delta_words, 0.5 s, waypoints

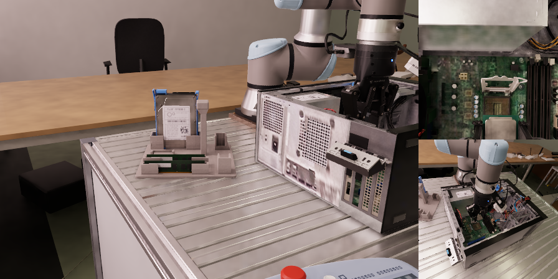R 321 238 757, 0 100 0, 88 0 48, 37. Camera 357, 0 33 95, 100 0 0

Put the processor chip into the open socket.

R down 65 away 1 tipaway 0 close 36
